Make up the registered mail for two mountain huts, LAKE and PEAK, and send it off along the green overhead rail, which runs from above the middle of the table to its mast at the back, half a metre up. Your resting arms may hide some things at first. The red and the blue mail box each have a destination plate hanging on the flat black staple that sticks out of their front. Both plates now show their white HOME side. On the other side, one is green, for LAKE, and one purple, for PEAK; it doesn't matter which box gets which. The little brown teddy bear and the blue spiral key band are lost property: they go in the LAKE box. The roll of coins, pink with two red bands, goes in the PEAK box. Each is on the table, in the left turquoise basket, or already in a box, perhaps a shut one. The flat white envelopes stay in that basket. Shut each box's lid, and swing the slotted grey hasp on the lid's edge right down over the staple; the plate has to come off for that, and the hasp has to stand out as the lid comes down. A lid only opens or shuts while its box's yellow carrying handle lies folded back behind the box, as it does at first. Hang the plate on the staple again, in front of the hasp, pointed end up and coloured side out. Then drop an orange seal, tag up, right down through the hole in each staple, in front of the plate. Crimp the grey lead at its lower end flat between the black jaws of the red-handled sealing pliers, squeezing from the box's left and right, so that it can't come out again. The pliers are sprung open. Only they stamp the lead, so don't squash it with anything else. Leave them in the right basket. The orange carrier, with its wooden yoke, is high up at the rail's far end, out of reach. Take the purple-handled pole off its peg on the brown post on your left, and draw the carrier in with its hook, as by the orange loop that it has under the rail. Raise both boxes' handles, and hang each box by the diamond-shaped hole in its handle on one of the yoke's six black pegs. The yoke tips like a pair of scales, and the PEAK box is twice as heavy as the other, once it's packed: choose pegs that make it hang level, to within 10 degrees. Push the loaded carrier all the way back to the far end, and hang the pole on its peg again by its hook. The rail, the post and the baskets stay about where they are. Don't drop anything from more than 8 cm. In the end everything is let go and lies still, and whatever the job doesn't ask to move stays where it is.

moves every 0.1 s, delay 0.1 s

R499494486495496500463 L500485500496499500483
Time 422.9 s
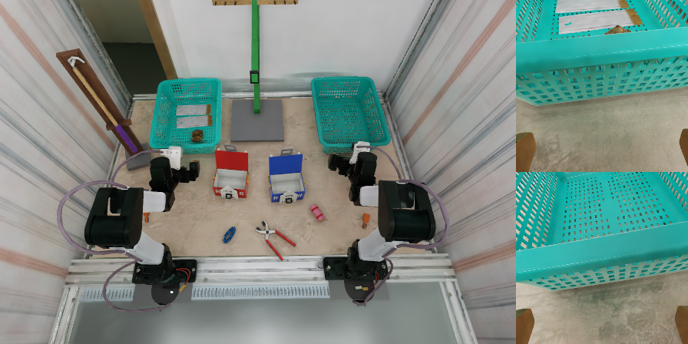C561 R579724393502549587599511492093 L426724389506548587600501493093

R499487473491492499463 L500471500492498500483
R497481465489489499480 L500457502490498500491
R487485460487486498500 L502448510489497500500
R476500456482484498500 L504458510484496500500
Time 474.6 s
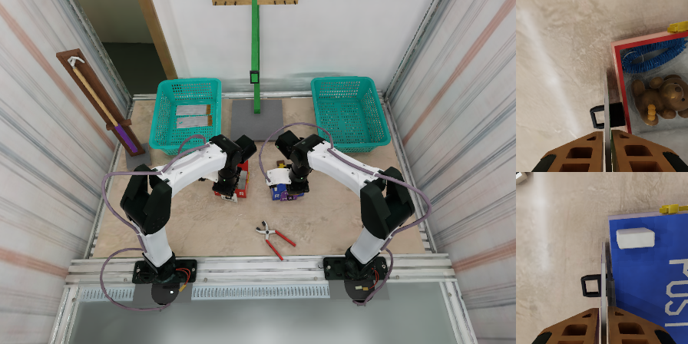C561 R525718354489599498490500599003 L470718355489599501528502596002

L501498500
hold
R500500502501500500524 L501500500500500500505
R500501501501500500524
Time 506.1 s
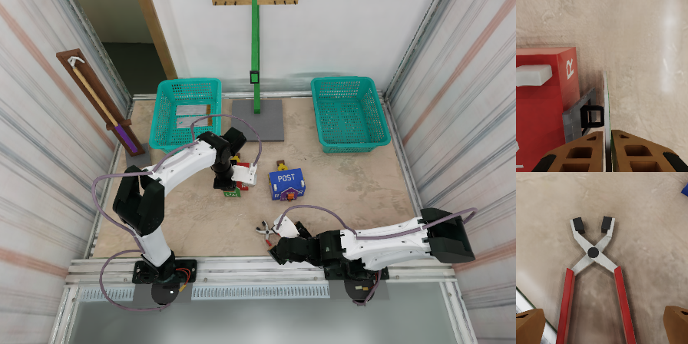C561 R515727315457578545571498571077 L475718357511599499493500400003

R495491497
R497495498
R500498499
hold
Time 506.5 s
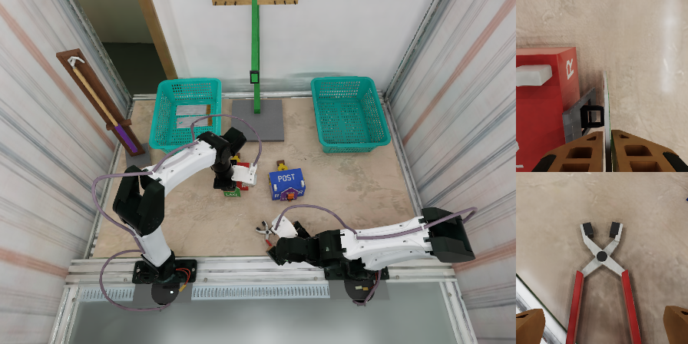C561 R514726314457578545570498572077 L475718357511599499493500400003

hold
hold
hold
hold
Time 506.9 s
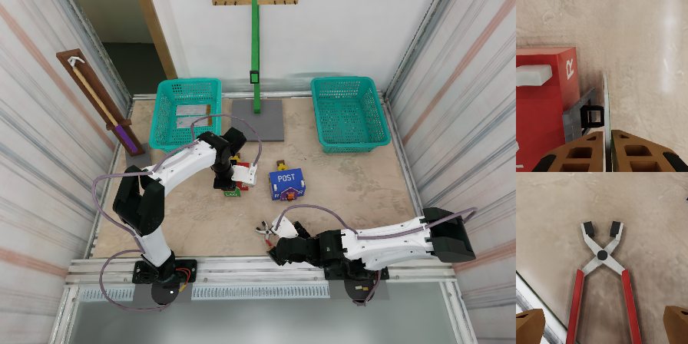C561 R514725314456578545570498572077 L475718357511599499493500400003

hold
R499509500 L499501498
R499517500 L499502497
R500522500 L499503497
R501527500 L499504497
R501524500 L498505496
R499520500 L498506496
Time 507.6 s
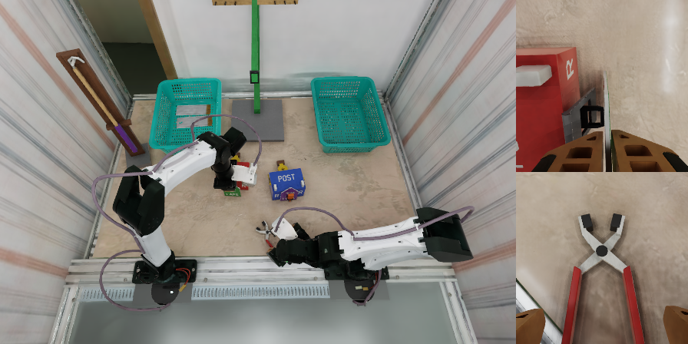C561 R514731314457578545569497572077 L475719357511599500493501400003

R499517500 L498505496
R500517500 L498505495
R501517500 L498506493
R502517500 L498507493
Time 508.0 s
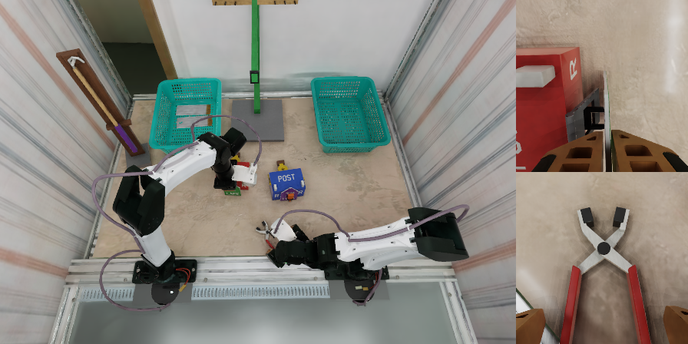C561 R513734314456578545570498572077 L475719358511599502493503400003

R502516500 L498506492
R502513500 L498505492
R502511500 L498505492
R503509500 L498505492
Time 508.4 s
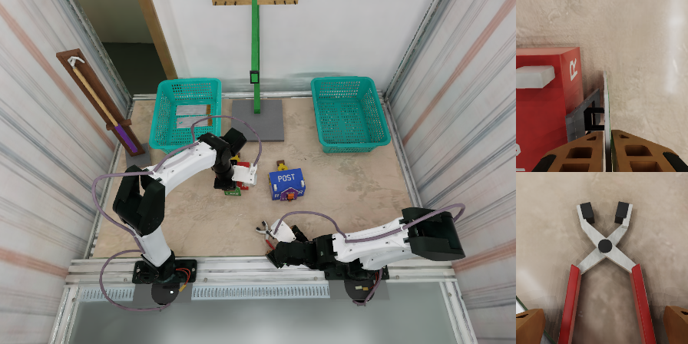C561 R513735314455578545570499572077 L475719358511599502493503400003

R504510500 L498505492
R505510500 L498505492
R505510500 L498504493
R505509500 L498503495
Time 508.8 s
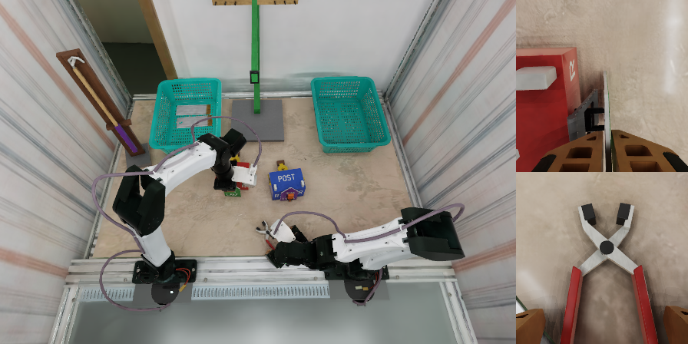C561 R513736314456578545570498572077 L475720357511599501493502400003

R502505500 L498503495
L498503495
L498503495
L498503495
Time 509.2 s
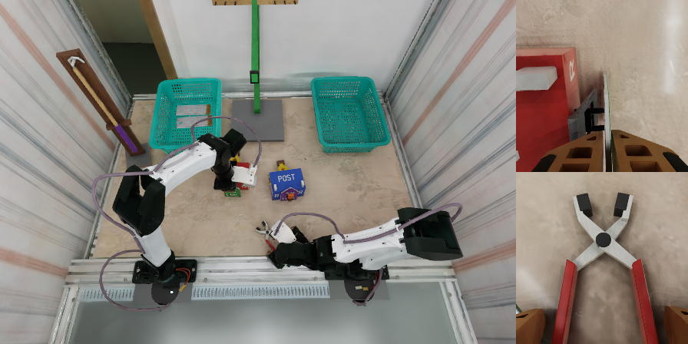C561 R513737314456578545569498572077 L475720357511599501493501400003

L498503496
L498502496
L498502496
R501500500500501500495 L498501498
R502500500500501500495 L499500500
R502501501500501499490 L500499502
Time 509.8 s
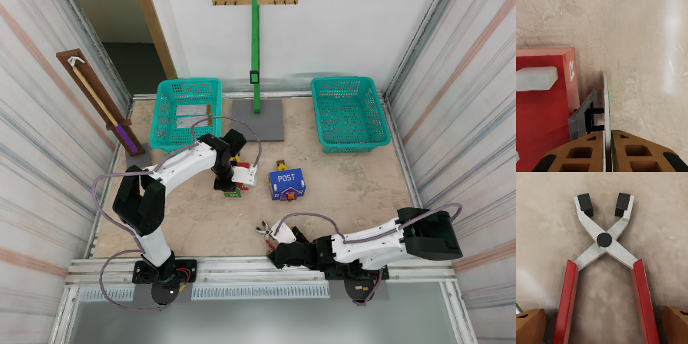C561 R513737314455578544569499572073 L475720357511599500493501400003

R502501502500501499490 L500498504
R502500501500501499490 L500497506
R502500501500501499490 L501498507
R504490502500503499492 L502499507
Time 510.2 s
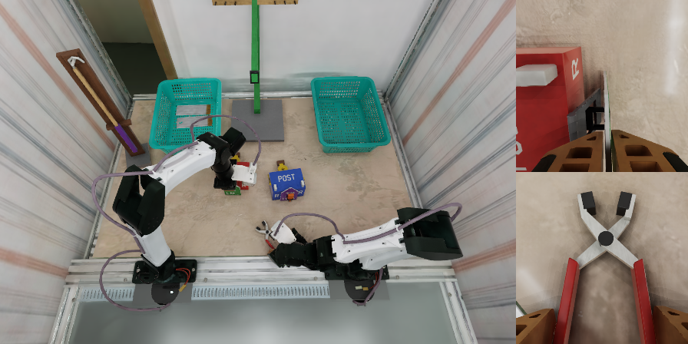C561 R513737314455578544569499572058 L475719359511599501494502400003

R506479503499506499500 L502498508
R511476506498513499500 L501498507
R513475508497519499500 L501498505
R516480511497524499500 L501498503
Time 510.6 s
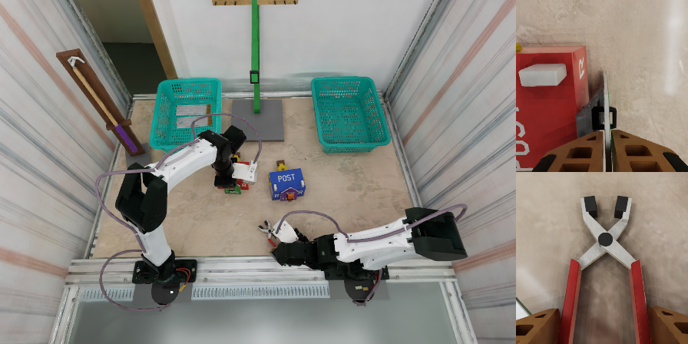C561 R516733314460580545575500566056 L475719360511599501494502400003

R521483512497526498500 L501498503
R523484513498527498500 L502498502
R523485514498528497500 L501498502
R524485515498529497500 L501498501
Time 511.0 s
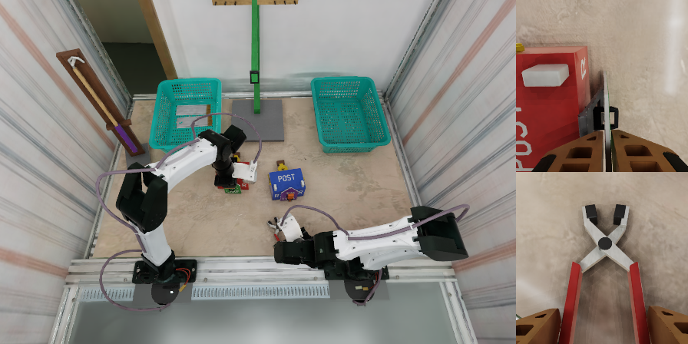C561 R521730316475584549589501545056 L475719361511599501494502400003

R524486515498529497500
R522488518499526497500
R519490520500522497500 L500499498
R515492519501517497500 L500499498
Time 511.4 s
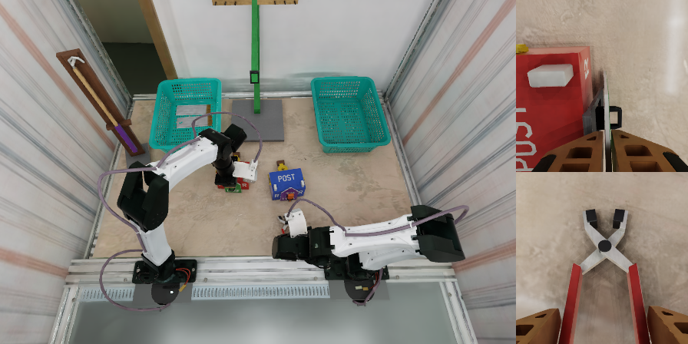C561 R526729320488586550597501522056 L475719361511599501493502400003

R510492515501511498500 L500499498
R506492513502507498500 L500499498
R503493513502504498500
R501493513502503498500
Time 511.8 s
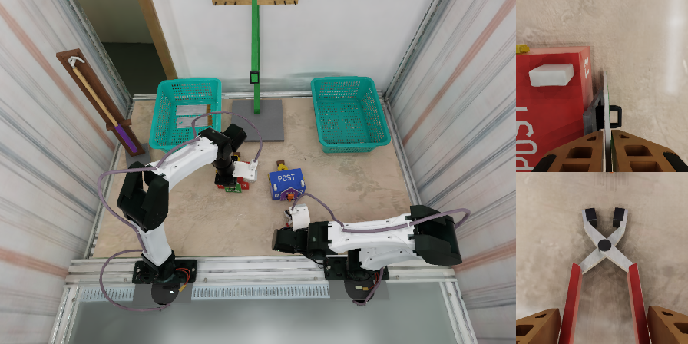C561 R528729322492586550599500515056 L475719361511599501493502400003

R499494514
R496493513
R495493511
R494492508
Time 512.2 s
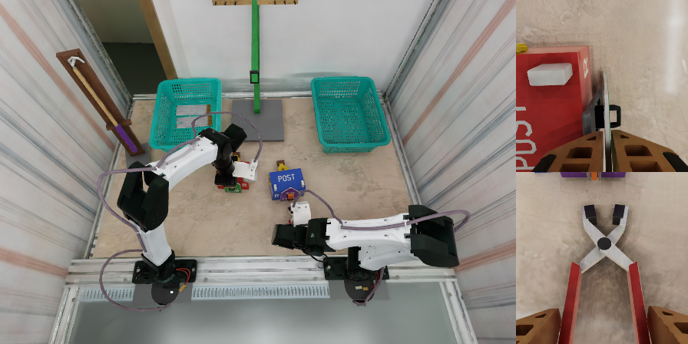C561 R530730325496586550599497512056 L475719361511599501493501400003

R493491506502498501500
R493491505
R493491506
R493491506
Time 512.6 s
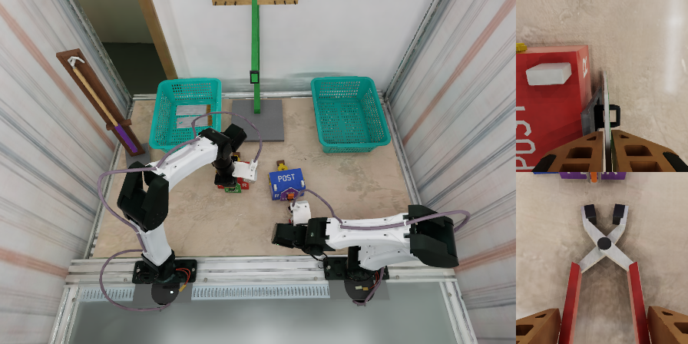C561 R529730325496586550599497513056 L475719361511599500493501400003

R494493505
R496495503
R499498502
R500498502
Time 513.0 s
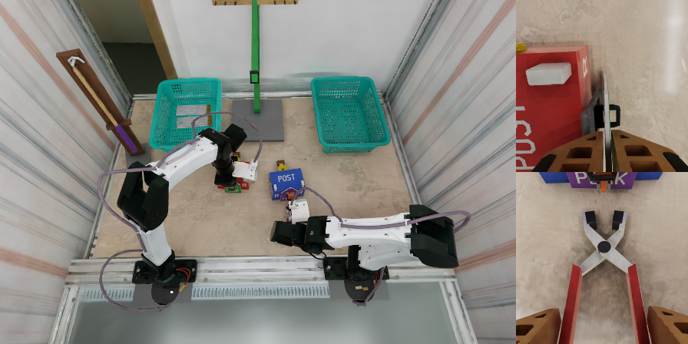C561 R528728326495586551599498515056 L475719361511599500493501400003

R500499501
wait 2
R501507500505500501500 L501500501
R501513498508500502500 L501500503
R502518498510501501500 L501500504
